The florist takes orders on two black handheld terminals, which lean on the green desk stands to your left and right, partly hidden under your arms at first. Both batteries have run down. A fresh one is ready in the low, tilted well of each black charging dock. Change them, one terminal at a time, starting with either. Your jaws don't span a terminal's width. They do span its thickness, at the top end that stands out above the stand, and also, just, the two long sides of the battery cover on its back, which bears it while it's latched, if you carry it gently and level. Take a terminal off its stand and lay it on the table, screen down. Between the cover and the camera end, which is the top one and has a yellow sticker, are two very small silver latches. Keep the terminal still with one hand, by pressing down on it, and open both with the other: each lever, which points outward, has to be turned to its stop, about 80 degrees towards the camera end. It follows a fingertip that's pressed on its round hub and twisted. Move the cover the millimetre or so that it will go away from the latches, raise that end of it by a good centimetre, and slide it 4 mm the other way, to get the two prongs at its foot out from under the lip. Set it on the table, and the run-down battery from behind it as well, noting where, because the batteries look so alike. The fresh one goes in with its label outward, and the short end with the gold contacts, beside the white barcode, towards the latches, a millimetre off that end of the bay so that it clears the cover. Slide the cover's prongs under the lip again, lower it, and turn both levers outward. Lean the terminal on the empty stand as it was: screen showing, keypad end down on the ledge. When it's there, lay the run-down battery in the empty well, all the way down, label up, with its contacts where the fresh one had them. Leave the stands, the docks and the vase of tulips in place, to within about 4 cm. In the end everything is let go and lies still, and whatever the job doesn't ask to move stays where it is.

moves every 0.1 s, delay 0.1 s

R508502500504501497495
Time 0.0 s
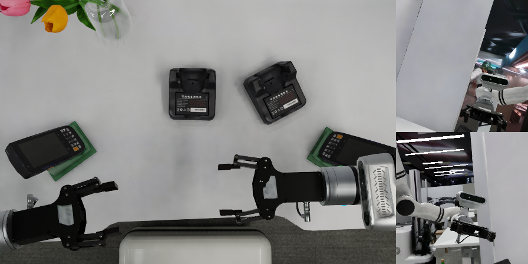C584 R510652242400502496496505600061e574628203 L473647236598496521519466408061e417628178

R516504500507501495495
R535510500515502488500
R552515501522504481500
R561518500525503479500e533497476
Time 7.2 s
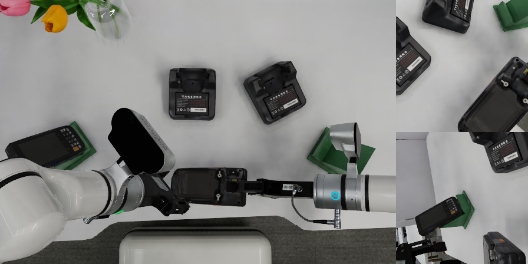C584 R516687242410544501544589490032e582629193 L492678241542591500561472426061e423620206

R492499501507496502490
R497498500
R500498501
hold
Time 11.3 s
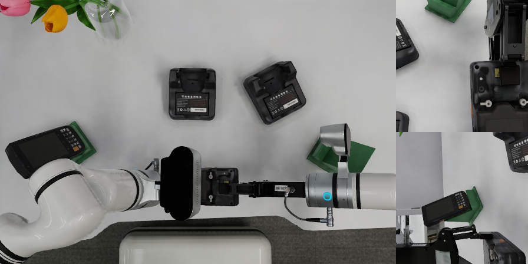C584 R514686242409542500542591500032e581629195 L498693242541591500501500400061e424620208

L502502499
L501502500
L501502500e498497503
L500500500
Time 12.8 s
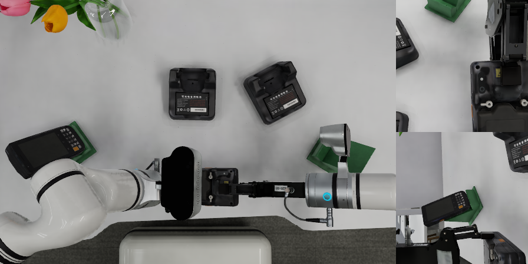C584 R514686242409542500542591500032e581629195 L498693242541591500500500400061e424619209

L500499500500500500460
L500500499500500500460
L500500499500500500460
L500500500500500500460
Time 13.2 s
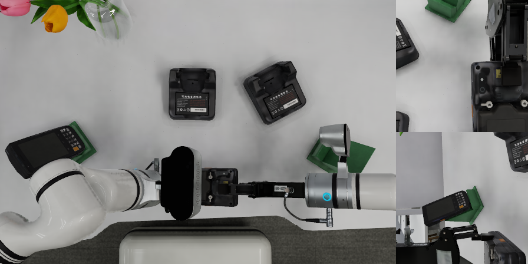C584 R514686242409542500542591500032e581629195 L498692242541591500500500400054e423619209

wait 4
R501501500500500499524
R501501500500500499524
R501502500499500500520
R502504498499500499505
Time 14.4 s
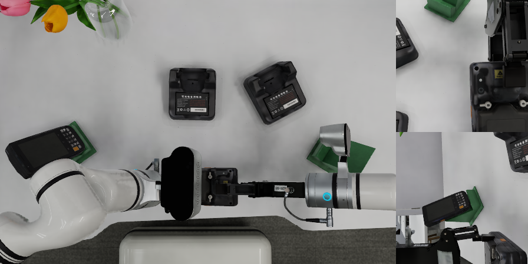C584 R514686242409542500542591500055e581629195 L498692242541591500500500400054e423619209

hold
R506497500
R512495500
R526489499500500497500
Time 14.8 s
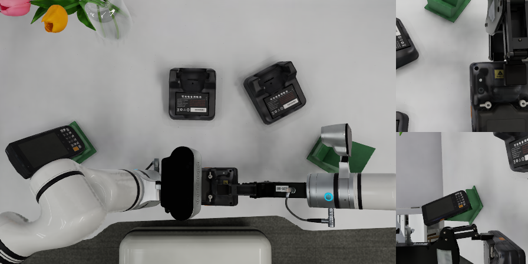C584 R516685242409542499542591500055e583628193 L498692242541591500500500400054e424619209

R536485497500501494500
R542487493500502480460 L501503499500500503490
R542490487499503468460 L501507498500500506490
R539491484502503460460 L504516495500500514490
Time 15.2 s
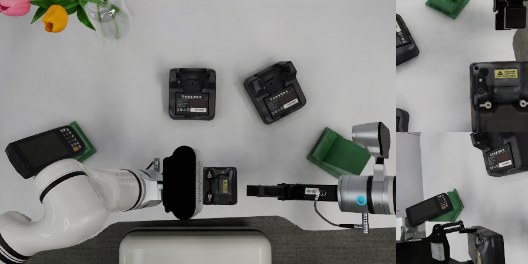C584 R531679240424565501565576497024e590626189 L498694242537593500501500400054e428618211

R539494482502503455476 L505524494501500521490
R537492483502502454491 L509526493502502522490
R538491486502502454500 L509528493502502522490e564486514
R527490493503500466500 L506523495501502515490e546487509
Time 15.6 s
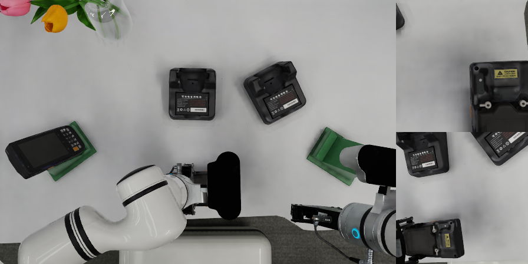C584 R545678232474596505596527492000e593624190 L499704240510600500504500400054e443617216

R515491498503499478500e493487541 L507516499501502506490
R506496499501500490500e504485525 L502512500
R504497503501498497500 L501508499
R502499502 L501504500e502495504
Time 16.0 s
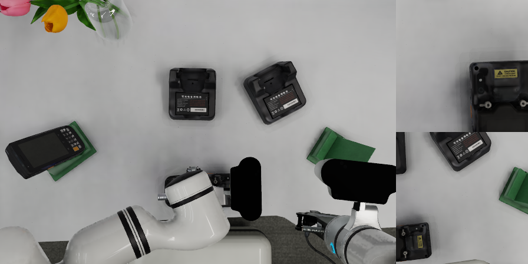C584 R551676231501600509600500492000e591619205 L500711239500600500502500400054e454614218

R501500500e504496502 Le500494505
Re504497501 L500499502
L499500502
hold
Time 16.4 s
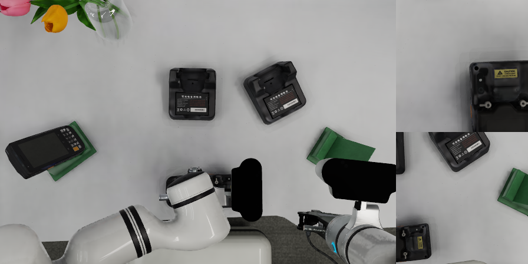C584 R551676231501600508600500492000e592619205 L501712239500600500502500400054e455613219

hold
hold
L499501501
L499503501
L500504500
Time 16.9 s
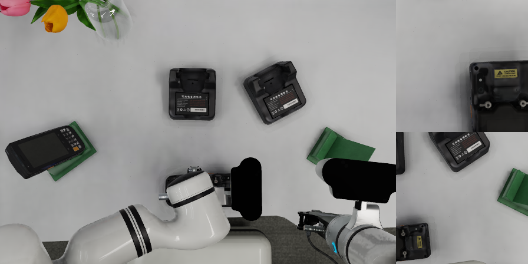C584 R551676231501600508600500492000e592619205 L500712239500600501502501400054e455613219

L500504499
L500504499e502493506
L500504500e502492507
L501502503
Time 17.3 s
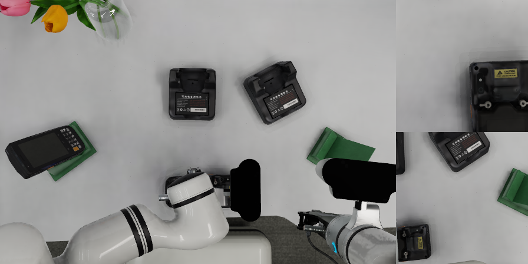C584 R551676231501600508600500492000e592618205 L500714239500600500502500400054e455612219

L500502501
L500503499
L500504499
L500504499e503495504
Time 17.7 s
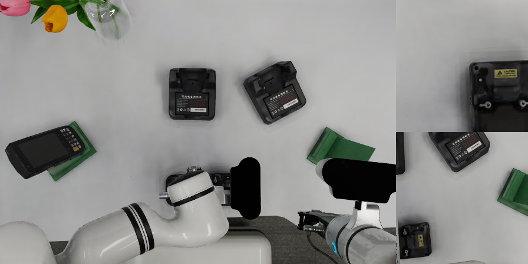C584 R551676231501600508600500492000e592618205 L500715239500600501502501400054e456611220

L500504499e503493505
L500500500
hold
hold
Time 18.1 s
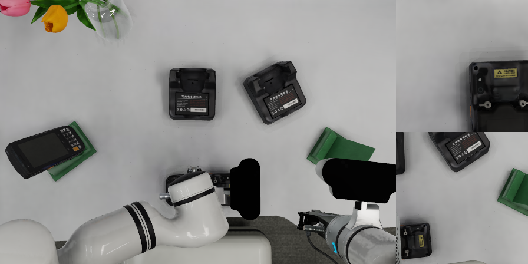C584 R551676231501600508600500492000e592618205 L500715239500600500502500400054e457609221

hold
hold
L499501500500500500514
L500501500500500500507
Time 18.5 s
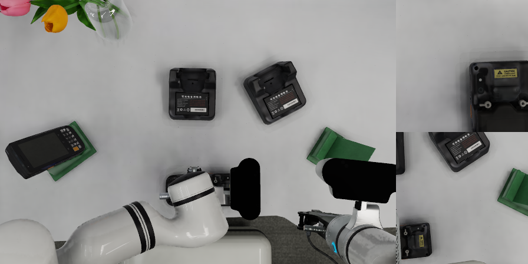C584 R551676231501600508600500492000e592618205 L500715239500600501502501400055e457609221

L500500500500500500505
hold
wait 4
L500498500
L500495500
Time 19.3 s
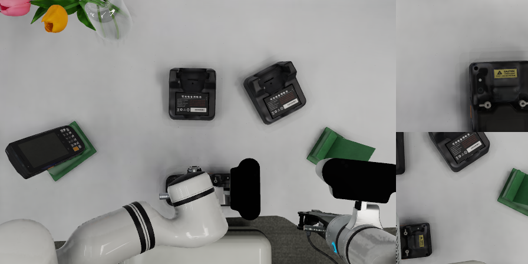C584 R551676231501600508600500492000e592618206 L500715239500600500502500400060e456609221

R491504501500504501500 L499490501500500499500
R483509502499508501500e496494513 L499487501500500497500
R464517504498515502500e481499521 L495489501499500484460
R454522509498520501500 L492492501499500471460e411504496
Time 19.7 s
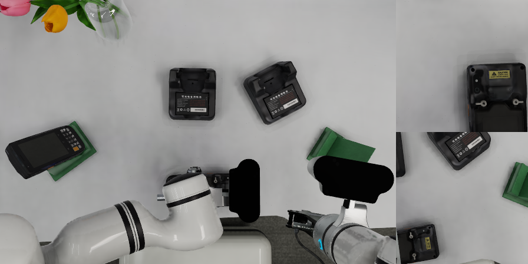C584 R546679231501600507598500481000e588619208 L502711238507600500500500400053e449609222

R439528508497523502500 L482497505499497464460e401510473
R432531506497526503500 L486499499497498465473
R457518502498514503500e471499512 L488501502497495477486
R462515500498511502500e477493515 L494502503497494480500
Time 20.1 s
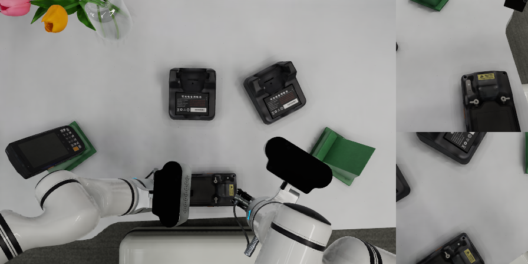C584 R522690233499600503586502448000e568623213 L497709238554584499498500400000e418614210

R459521508498520500500 L497504501498497477500
R458518504498515501500 L497509496496496485500
R470512500498509501500 L505508494496497493500
R486506500499504500500e493490512 L506505497
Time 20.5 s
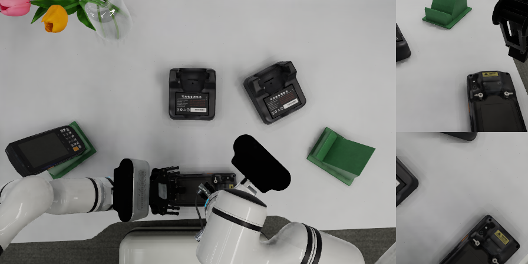C584 R509697235500600500571500430000e558621216 L495712239570571501501500400000e417621201

R494501499e503487515 L502504499
R502499503 L501503500
R502500502 L501503500
L500503499
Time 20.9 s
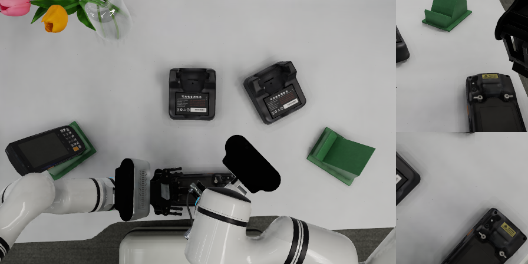C584 R508698235500600500571500430000e557618219 L496713239571570500501499400000e419622200

Re503495505 L499503499
Re503495505 L499503499
R501499502 L499503499
L499503499
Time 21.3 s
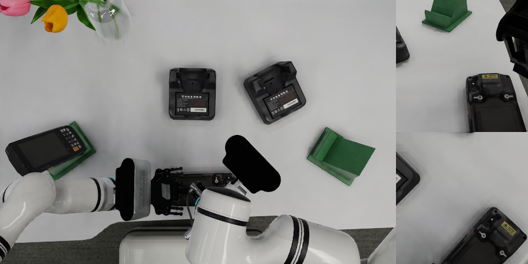C584 R507698235500600500571500430000e557617220 L496713239571570500501499400000e419622201

L498503499
L498503499
L498503499
L498503499
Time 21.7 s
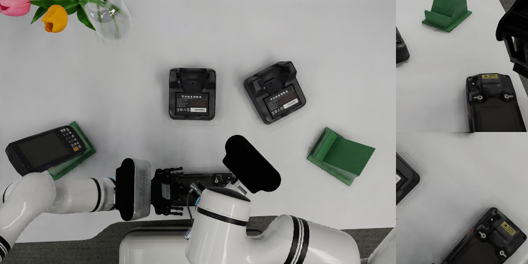C584 R508698235500600500571500430000e558617220 L496713239571570500501499400000e419622201

L498503499
L498503499
R500501499501494500500 L498503499
R501502498501488500500 L498503499
R503503497502478499500 L498503499
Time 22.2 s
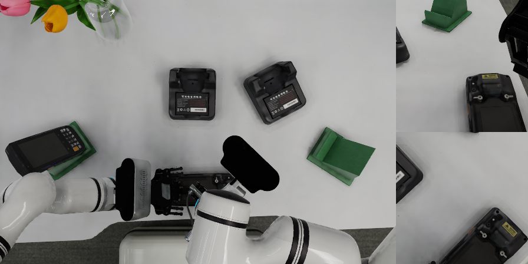C584 R507698235500600501577501437000e558616221 L496713239571570500501499400000e419622201

R505505496503470498500e509488511 L498503499
R504505495504468498500e509486513 L498503499
R505503498505468499500 L498503499
R503503498503477499500 L498503499
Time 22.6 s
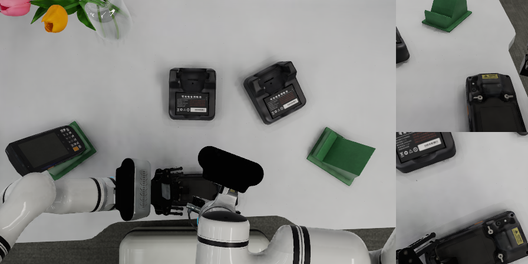C584 R509700232501600506596500474000e560613224 L496713239571570500501499400000e419622201

R503502500502485499500 L498503499
R501501500501492500500 L498503499
Re501495504 L498503499
Re500496503 L498503499
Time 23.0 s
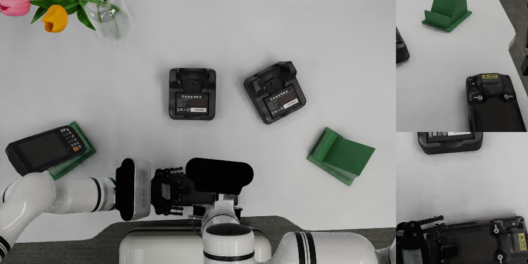C584 R510701232500600508600500493000e562612225 L496713239571570500501499400000e419622201

L498503499
L498503499
L498503499
L498503499
L498503499
R501504506500495500500 L498503499
R501508511500490500500 L498503499
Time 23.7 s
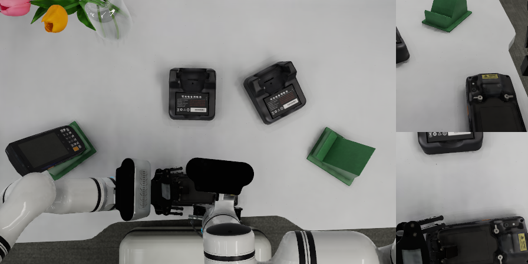C584 R510701233500600508600501497000e562611226 L496713239571570500501499400000e419622201

R503517522500481499500 L498503499
R502523530500473500500 L498503499
R503522530501478500500 L498503499
R503520524501483500500 L498503499
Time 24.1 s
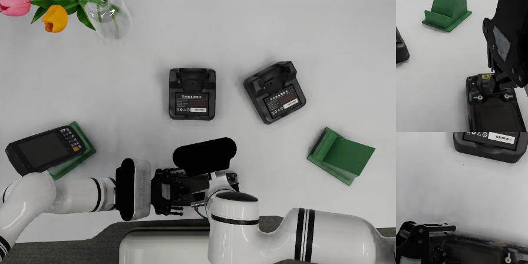C584 R510708242498600508596500527000e562609228 L496713239571570500501499400000e419622201

R500514512500490500500 L498503499
R498508503 L498503499
R498503499 L498503499
Re499496503 L498503499
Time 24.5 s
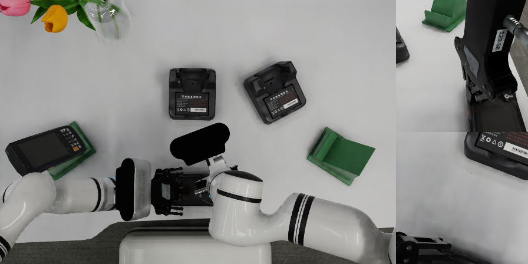C584 R511713247497600508592500538000e560609228 L496713239571570500501499400000e419622201

Re499496503 L498503499
L498503499
L498503499
L498503499
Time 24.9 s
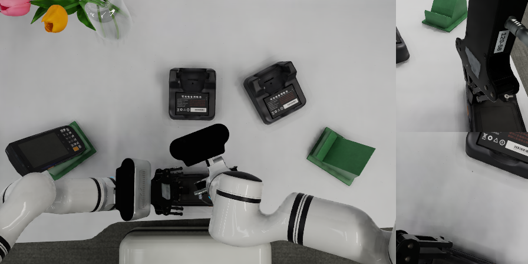C584 R511714246497600508592500538000e560608228 L496713239571570500501499400000e419622201

L498503499
L498503499
L498503499
R500501500 L498503499
L498503499
R500502500 L498503499
R499502499 L498503499
R499502499 L498503499
R499503499 L498503499
R500503499 L498503499
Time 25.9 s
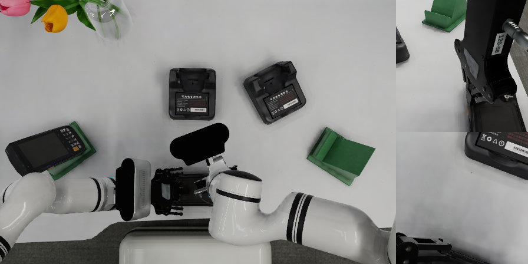C584 R511714247497600508592500538000e560608228 L496713239571570500501499400000e419622201

R499503498 L498503499
R500503499 L498503499
R500503499e498497502 L498503499
R500500500 L498503499
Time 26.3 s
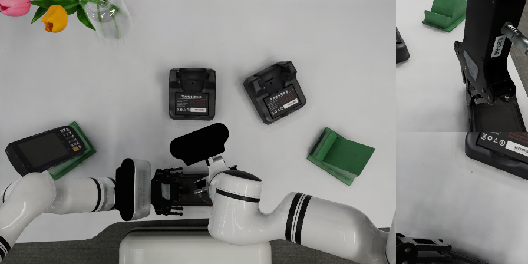C584 R511715247497600508592500538000e559608228 L496713239571570500501499400000e419622201

L498503499
R500500500 L498503499
L498503499
R500500499 L498503499
R501501499 L498503499
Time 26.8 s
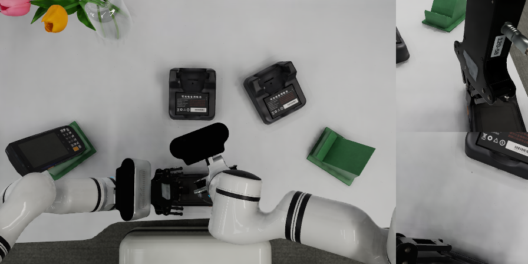C584 R511715247497600508592500538000e559607229 L496713239571570500501499400000e419622201

R501501499 L498503499
R501502499 L498503499
R501502499500508500500 L498503499
R502501499500516500500 L498503499
R503501499500525500500 L498503499
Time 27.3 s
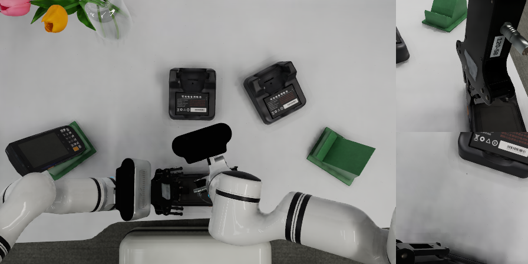C584 R511715247497600508595500530000e559608228 L496713239571570500501499400000e419622201

R503501499500533499500 L498503499
R503502498500533499500 L498503499
R502502497500531500500 L498503499
R502502496499533500500 L498503499
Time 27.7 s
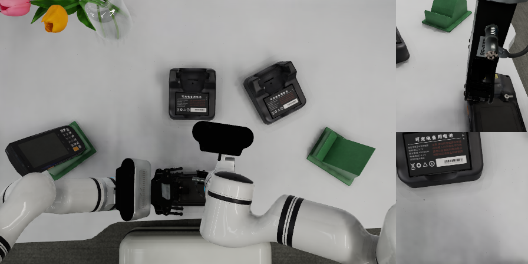C584 R512715247502600509598500483000e557610227 L496713239571570500501499400000e419622201

R502501496499535500500 L498503499
R502501496500535500500 L498503499
R502502495500535500500e492500499 L498503499
R501502495499535500500e491498501 L498503499
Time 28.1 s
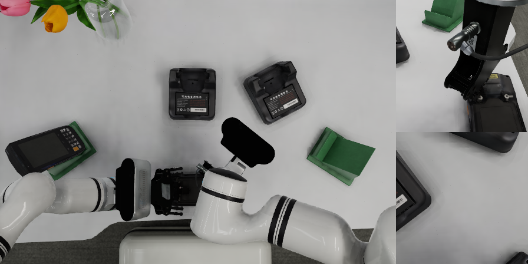C584 R513715247506600508575501434000e555612225 L496713239571570500501499400000e419622201

R501501495499534500500 L498503499
R500501495499528500500 L498503499
R500501496499522500500 L498503499
R499501497500512500500 L498503499
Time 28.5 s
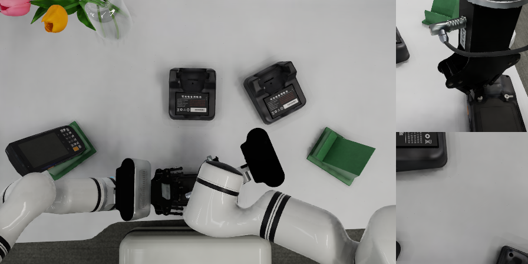C584 R514715246508600503533500405000e552612224 L496713239571570500501499400000e419622201

R499501498 L498503499
R499501498 L498503499
R499501498 L498503499
R499501498 L498503499
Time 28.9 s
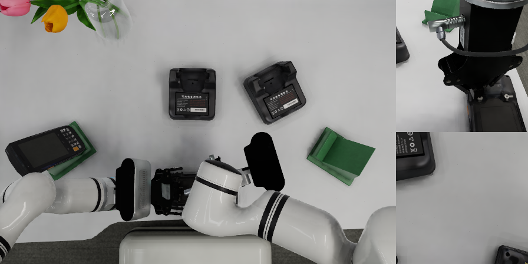C584 R514715246508600503531501405000e552612224 L496713239571570500501499400000e419622201

R499501498 L498503499
R499501498 L498503499
R499501498 L498503499
R499500497499505500500 L498503499
R499500497499511500500 L498503499
R499495496500513500500 L498503499
R499491496500513500500 L498503499
R499494495500526502500 L498503499
